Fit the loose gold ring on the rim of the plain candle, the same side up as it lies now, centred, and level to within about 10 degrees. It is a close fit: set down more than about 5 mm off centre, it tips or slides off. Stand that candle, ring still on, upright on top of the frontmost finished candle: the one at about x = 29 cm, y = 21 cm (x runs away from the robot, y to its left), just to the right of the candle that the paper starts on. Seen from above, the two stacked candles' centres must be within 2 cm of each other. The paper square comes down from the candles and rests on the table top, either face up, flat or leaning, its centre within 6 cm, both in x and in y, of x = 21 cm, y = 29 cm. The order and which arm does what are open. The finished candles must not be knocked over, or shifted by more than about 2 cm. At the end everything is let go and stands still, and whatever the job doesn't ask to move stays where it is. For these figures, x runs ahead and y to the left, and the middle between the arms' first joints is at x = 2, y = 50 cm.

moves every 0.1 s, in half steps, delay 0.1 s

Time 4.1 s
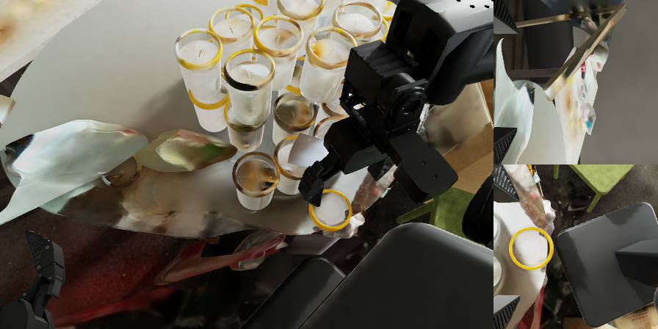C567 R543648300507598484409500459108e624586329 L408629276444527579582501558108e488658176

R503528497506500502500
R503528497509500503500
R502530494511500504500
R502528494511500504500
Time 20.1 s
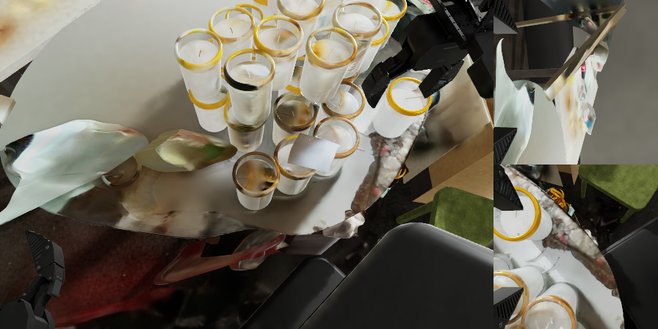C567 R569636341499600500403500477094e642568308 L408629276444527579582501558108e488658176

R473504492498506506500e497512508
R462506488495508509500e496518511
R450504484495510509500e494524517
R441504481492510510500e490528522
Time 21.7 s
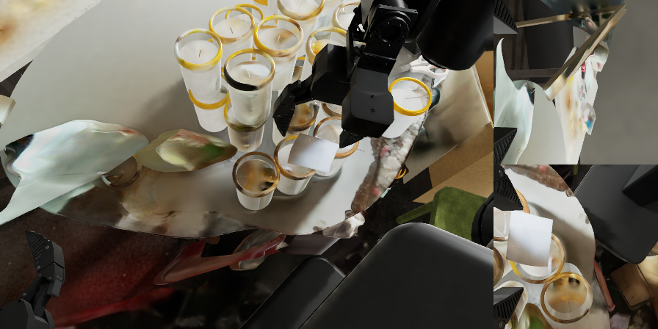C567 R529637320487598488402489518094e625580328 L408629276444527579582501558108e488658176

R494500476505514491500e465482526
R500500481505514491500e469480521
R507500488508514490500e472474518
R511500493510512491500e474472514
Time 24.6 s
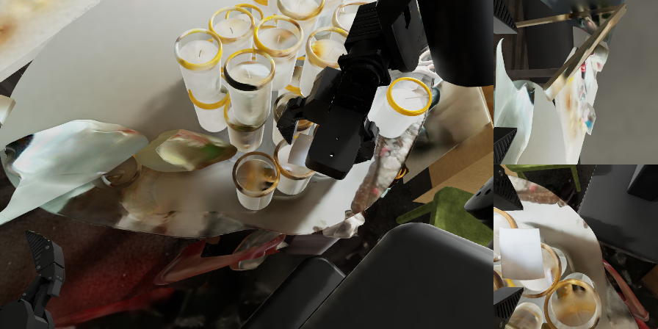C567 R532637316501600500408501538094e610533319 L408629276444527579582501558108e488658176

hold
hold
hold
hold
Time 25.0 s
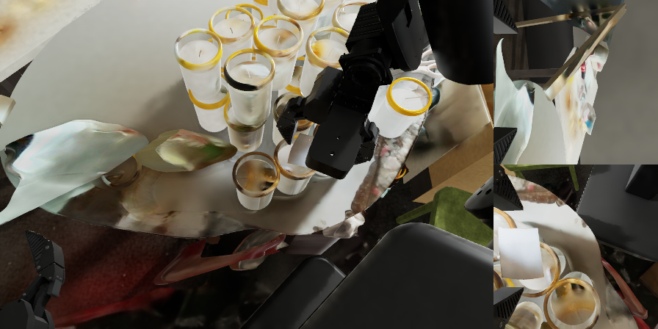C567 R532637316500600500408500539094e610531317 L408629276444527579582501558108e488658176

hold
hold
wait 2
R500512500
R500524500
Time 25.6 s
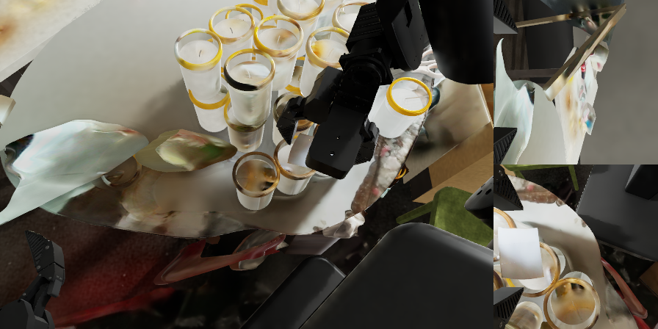C567 R532637316500600500408499539094e609531317 L408629276444527579582501558108e488658176

R503532499501502498500
R505532498
R506532496
R503532497
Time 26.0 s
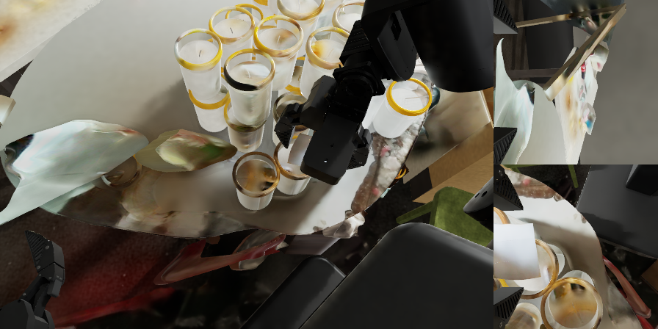C567 R531643316499600501408499540094e606531319 L408629276444527579582501558108e488658176

R503526497
R505518498e483492500
R503512497e487490495
R505508498
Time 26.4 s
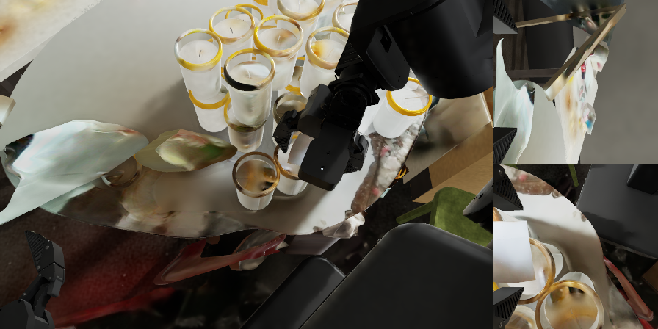C567 R531647317499600501408499540094e603531321 L408629276444527579582501558108e488658176

R506506496498500499489
R506506496498500499488
R506512494497502497482
R512522491495502496485e482496504
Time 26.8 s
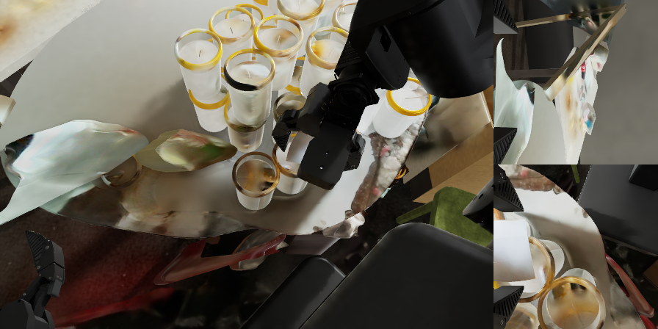C567 R530646318498600502408497540090e603530320 L408629276444527579582501558108e488658176

R500500500500500500500
R500500500500500500507
R492496504501500503510
R501504498500500500509
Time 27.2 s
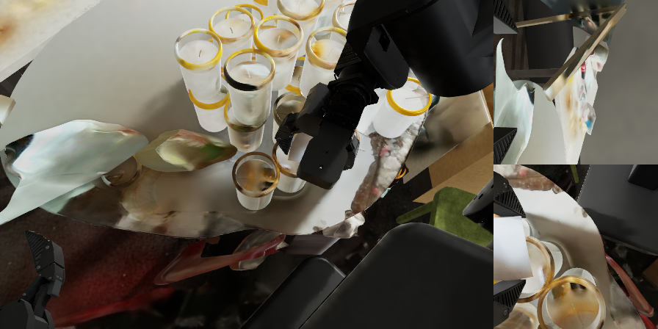C567 R530647317498600502408497540081e602529320 L408629276444527579582501558108e488658176

hold
hold
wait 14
R503498497497500497492
R504496495496500494492
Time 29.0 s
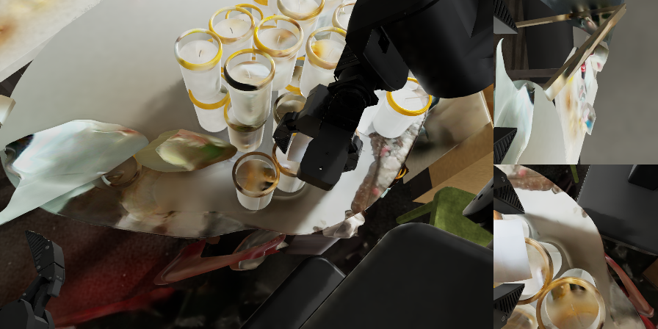C567 R531647317498600501408498540086e601529320 L408629276444527579582501558108e488658176

R501498498497500497493
R500502500
R500506500
R500508500
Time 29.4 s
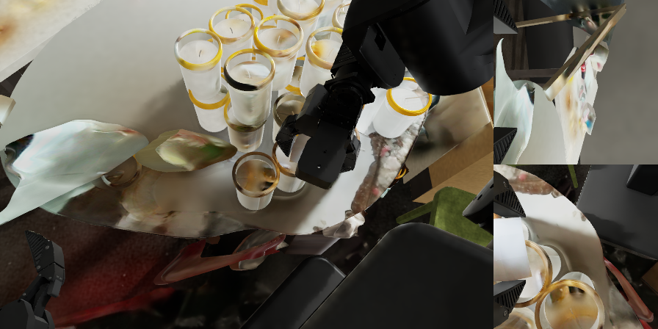C567 R531647317500600500408500540079e600529320 L408629276444527579582501558108e488658176

R500508500e488492498
R500508500e487490495
R502508501
R500504500
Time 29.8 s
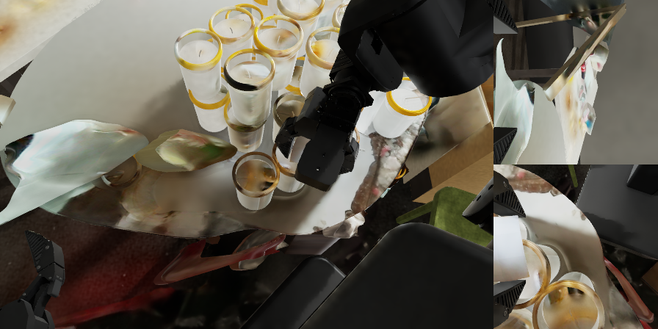C567 R531649317500600500408500540079e599528320 L408629276444527579582501558108e488658176

hold
hold
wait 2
R499498502500500500494
R499498502500500500494
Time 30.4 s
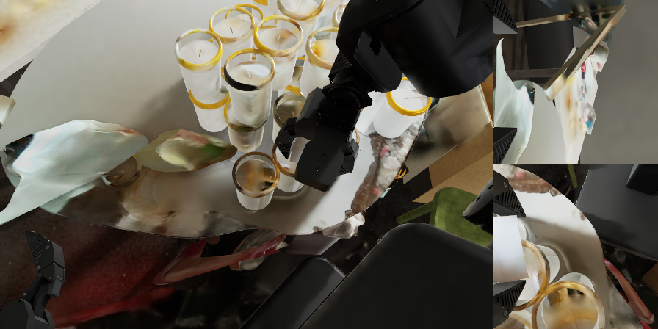C567 R531649316500600500408500540079e598528320 L408629276444527579582501558108e488658176

R500498500500500500481
R500496500500500500483
R500494500500500500486
R500494500500500500494
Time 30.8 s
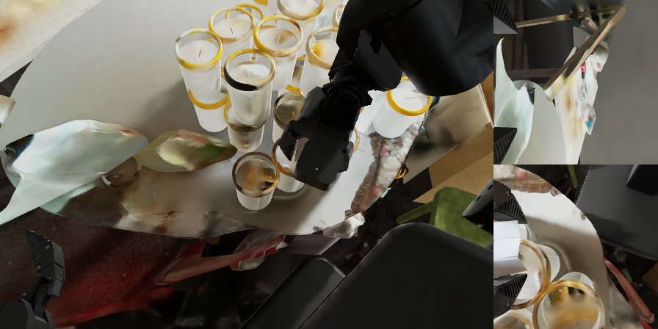C567 R531649317500600500408500540063e599528320 L408629276444527579582501558108e488658176

R500482500
R501472498e513484475
R497450501e526480463
R501432504
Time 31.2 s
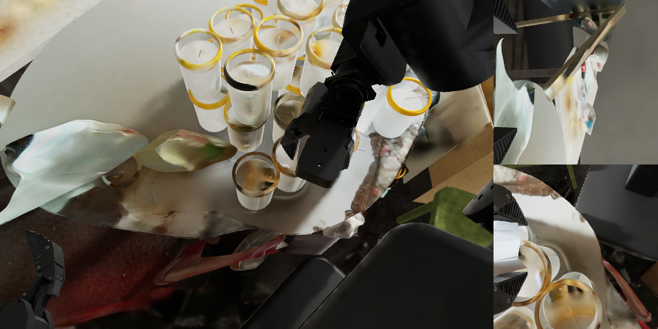C567 R531645316501600499408501540060e601526317 L408629276444527579582501558108e488658176

R495452507
R494482504
hold
hold
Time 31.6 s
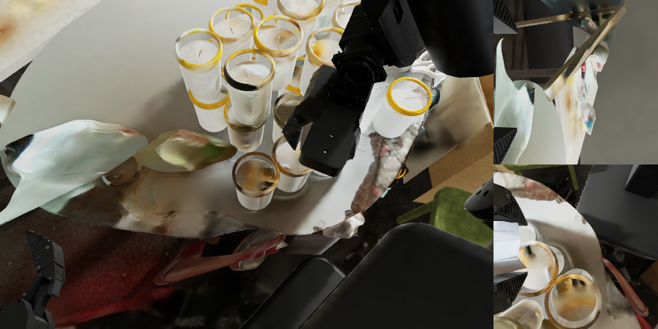C567 R531637317500600500408500540060e605525313 L408629276444527579582501558108e488658176

hold
R504500489497484501500
R508500477496470501500
R510500472494464500500
R509500474494464500500
R509500474494464500500
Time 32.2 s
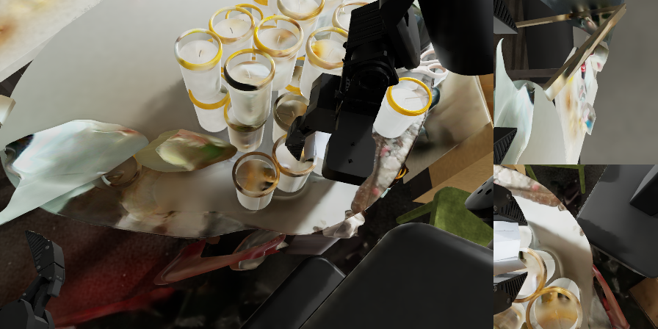C567 R532637313501600497402501519060e609528314 L408629276444527579582501558108e488658176

R509498474494466500500
R509498476494466500500
R506498477494464500500
R506498477494464500500
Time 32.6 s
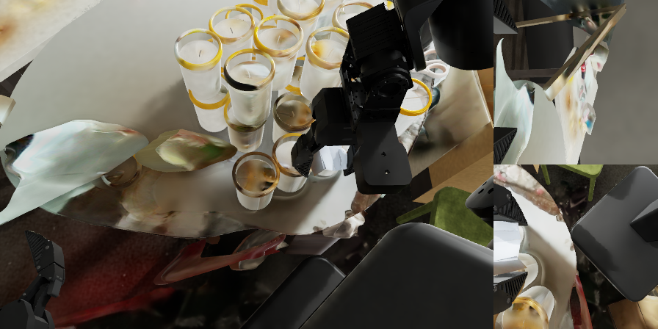C567 R535637307503600493400502493060e611532316 L408629276444527579582501558108e488658176

R509500476494464500500
R509500476494466500500
R507500475494466500500e491508514
R506502479494464500500e485508518
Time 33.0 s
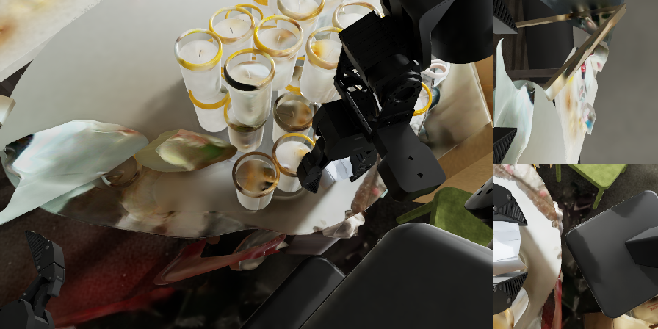C567 R537637302505599490405502467060e611535320 L408629276444527579582501558108e488658176

R506506483494464500500
R504516489496478501500
R501526492498492499500
R501530492498496499500
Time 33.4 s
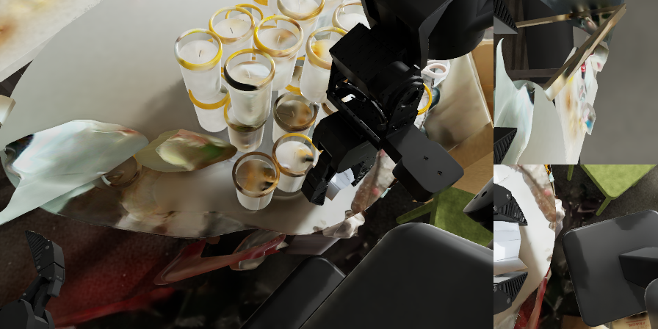C567 R538639299507599488414500450060e608537323 L408629276444527579582501558108e488658176

R505530491
R505530491498496499500
R503526492
R501526496502498501500
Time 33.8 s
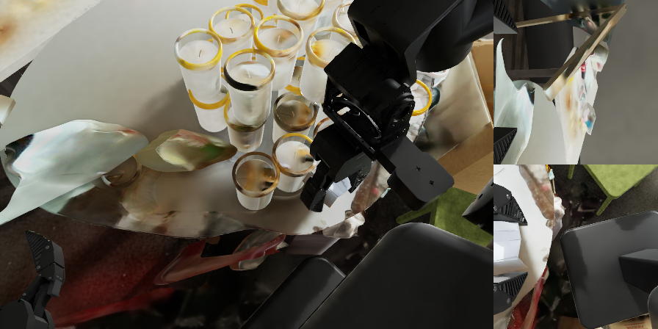C567 R538644298507599488415500447060e606538326 L408629276444527579582501558108e488658176

R501528498
R501530496504498501500
R501530498505500504500
R503530497
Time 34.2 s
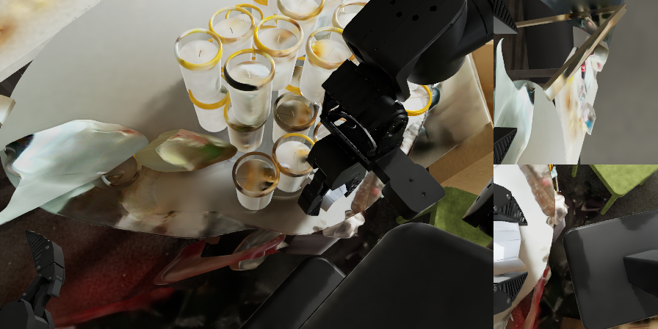C567 R537650298506599491415500447060e603540328 L408629276444527579582501558108e488658176

R503530497504500501500
R501532498
R501524496502498501500
R501524498504500501500
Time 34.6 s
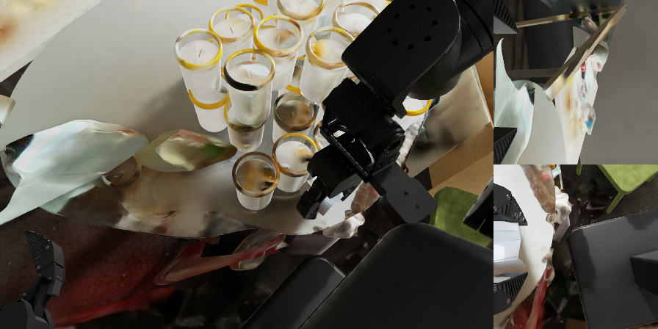C567 R537656298504600493415500447060e601541330 L408629276444527579582501558108e488658176

R500528500505500504500
R503530499
R503530499504500501500e475502510
R500532500e471502511
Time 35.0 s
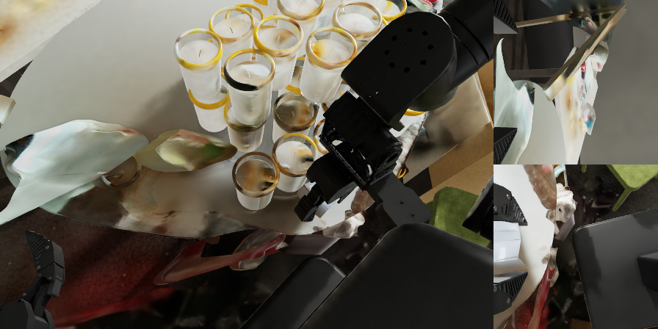C567 R537661299501600497415499447060e598542331 L408629276444527579582501558108e488658176

R503532499504498501500
R500530500504500501500
R503524497502500501500
R501522496
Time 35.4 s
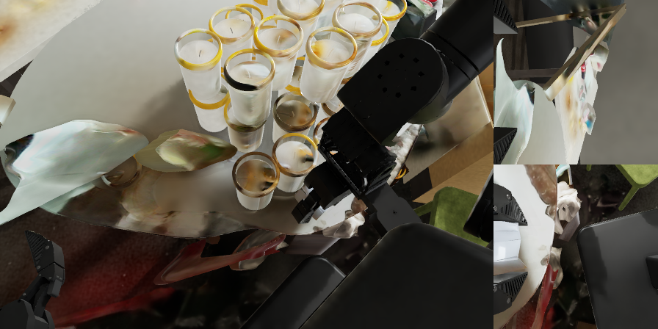C567 R536667300500600500415500447060e594544334 L408629276444527579582501558108e488658176

R501524498
R501522498
R502518501
R500510500500500500537
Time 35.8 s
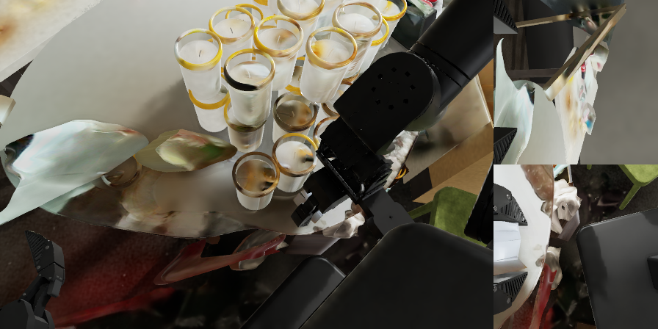C567 R536671299500600500415499447060e591546335 L408629276444527579582501558108e488658176

R499504502500500500537
R499500502502500501529
R499500502502500501512
hold
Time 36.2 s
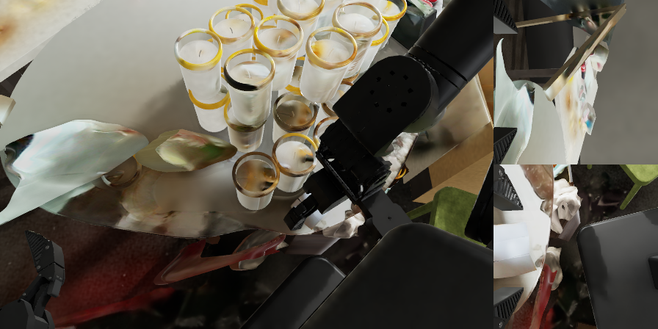C567 R536672299499600500415500447095e590546336 L408629276444527579582501558108e488658176

hold
hold
hold
R504456495495500496500
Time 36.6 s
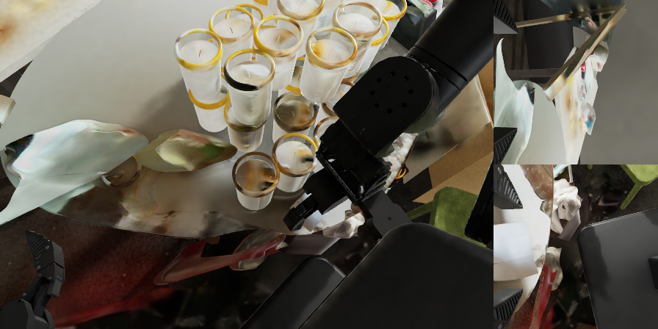C567 R536672299499600500415500447097e591545335 L408629276444527579582501558108e488658176

R507410492489500494500
R493388502487500495500
R492386505486502493500
R488388509492502497500
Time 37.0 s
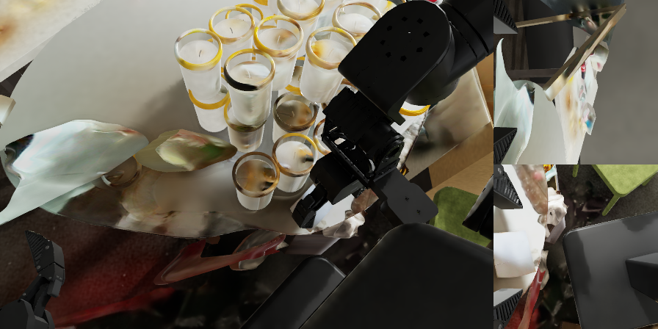C567 R540655296508599490416501446097e600540329 L408629276444527579582501558108e488658176

R488388509
R489432507
R489478507
hold
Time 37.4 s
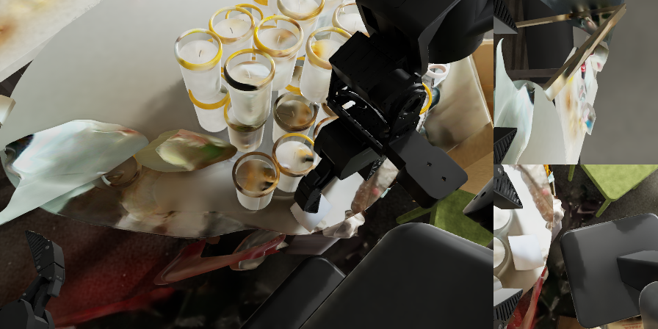C567 R538639297508599488415500447097e608536322 L408629276444527579582501558108e488658176

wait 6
R505498510498512499500
R512498521496524499500
R513498524498526499500
R511496523498526499505
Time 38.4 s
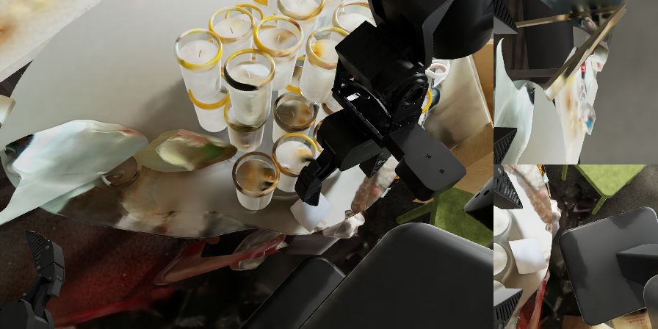C567 R540638300507599486410500456097e611536321 L408629276444527579582501558108e488658176

R513496524498530499505
R513496524497526501500
R513496524499526502500
R512496526498530499500
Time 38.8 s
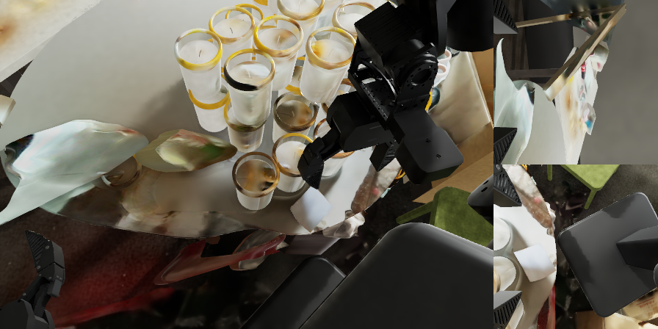C567 R542637304504599483404499473101e617536317 L408629276444527579582501558108e488658176

R513496524499526497500
R513498524498526499500
R514498526498530499500
R515498524498526499500
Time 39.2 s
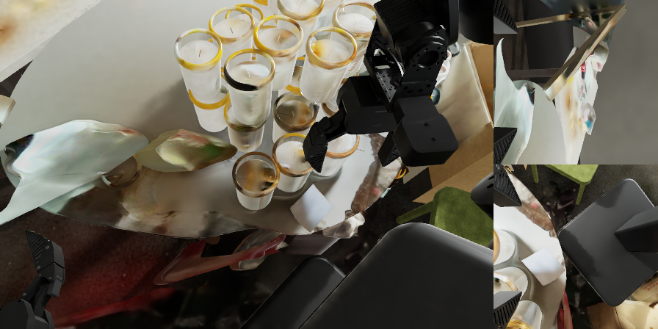C567 R544637308501598481400499492101e620534311 L408629276444527579582501558108e488658176

R515498523498526499506
R516498525498530499506
R517498523500526500505
R518500521497524503500
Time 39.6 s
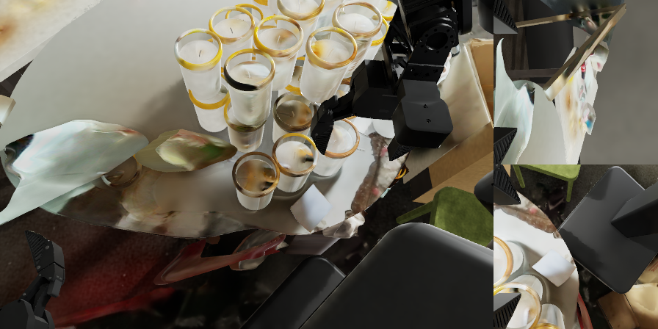C567 R547636313497598480401499511105e623532306 L408629276444527579582501558108e488658176

R520500522494526504500
R518500521494526504500
R520500522495524507500
R522500523495524509500
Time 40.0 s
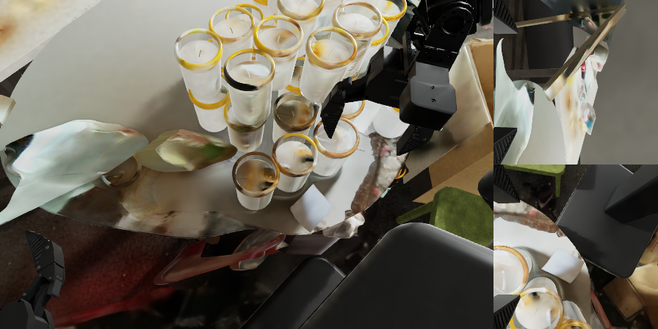C567 R550636317490597477404497528107e626531301 L408629276444527579582501558108e488658176

R522500523494524511500
R522502521494524511500
R523504519493526508500
R523504519493526508500
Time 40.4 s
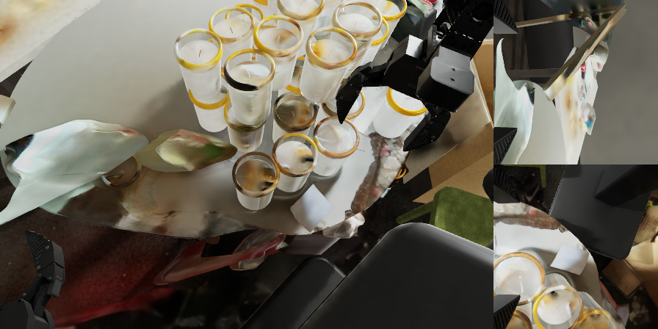C567 R554636321479595476410492544107e629532295 L408629276444527579582501558108e488658176

R523502519493524508500
R525502520493524508500
R525504520495526509500
R525504520494526511500
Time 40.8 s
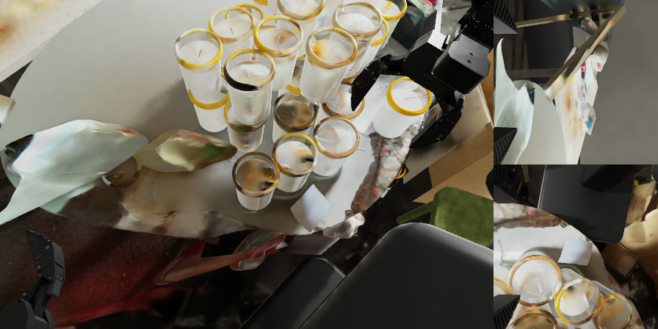C567 R558636325469592476420489559107e632532291 L408629276444527579582501558108e488658176

R526502518492524510500
R525504520493524508500
R525504520495524509500
R525504520495526509500
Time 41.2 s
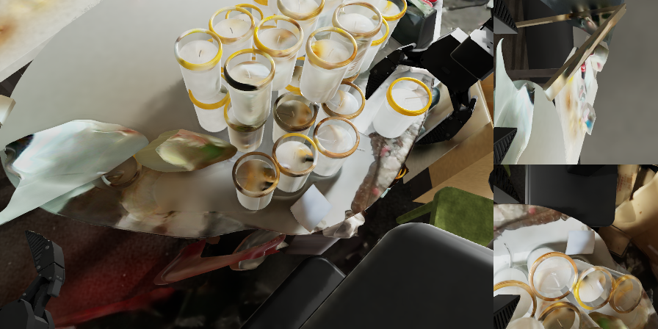C567 R562637328459588477432487572107e634533288 L408629276444527579582501558108e488658176

R525502520493526508500
R524502517492524510500
R525504520492524510500
R525504520493524508500
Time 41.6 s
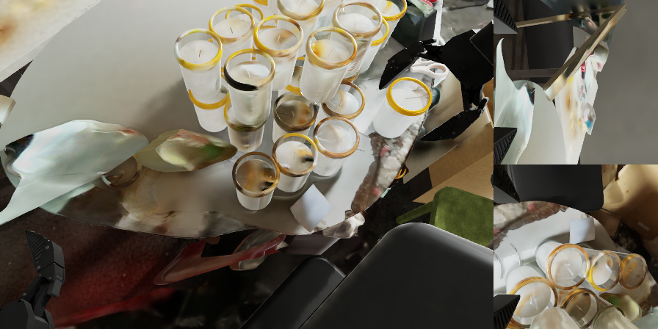C567 R567637332449584481447486583107e635534285 L408629276444527579582501558108e488658176

R525504520495524509500
R526504518495526509500
R526504518493526508500
R524504517492524510500
